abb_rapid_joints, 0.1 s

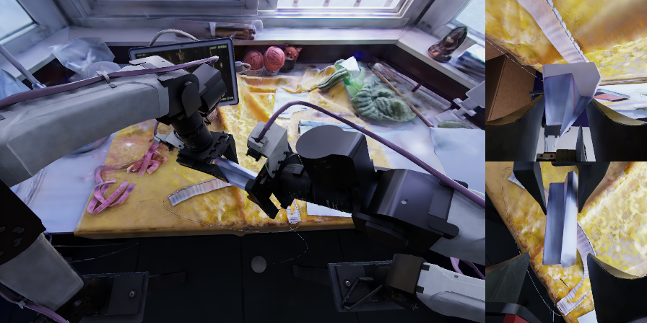R joints 53 70 45 -12 -3 -1, 206 -45 138, 45 67 -60, 83 -56 -1, 75. L joints -37 115 94 -69 19 -100, 256 25 98, -20 -27 -94, 88 -47 -5, 51. Camera 55 4 547, 44 -3 -90, -4 -100 2
T_ROB_R: MoveAbsJ [53.0,70.2,45.4,-12.1,-2.7,-1.5], vmax, fine, tool0;
T_ROB_R: g_MoveTo 74.7;
T_ROB_L: MoveAbsJ [-37.1,114.7,93.6,-68.6,19.4,-99.7], vmax, fine, tool0;
T_ROB_L: g_MoveTo 50.8;

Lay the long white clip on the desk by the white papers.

T_ROB_R: MoveAbsJ [53.0,73.1,43.0,-6.7,-1.9,-0.1], vmax, fine, tool0;
T_ROB_R: g_MoveTo 75.8;
T_ROB_L: g_MoveTo 10.3;
